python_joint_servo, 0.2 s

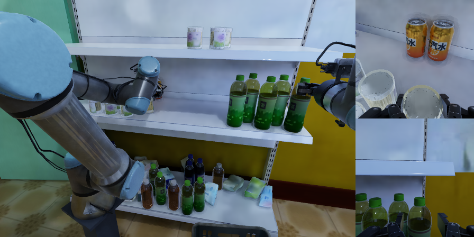R joints 128 -98 105 -2 113 2, 429 -117 758, 97 24 -7, 25 -97 0, 56. L joints -80 -63 -142 -19 116 -203, 401 538 619, 56 54 -62, 70 -72 1, 58. Camera -292 -57 908, 78 48 -40, 52 -86 -1
right.servo_j([2.228, -1.716, 1.833, -0.038, 1.979, 0.034])
right.gripper.move(0.056)
left.servo_j([-1.403, -1.099, -2.481, -0.328, 2.027, -3.547])
left.gripper.move(0.058)

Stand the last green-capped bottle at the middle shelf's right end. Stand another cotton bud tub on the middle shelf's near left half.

left.servo_j([-1.461, -1.032, -2.489, -0.411, 2.049, -3.576])
left.gripper.move(0.072)
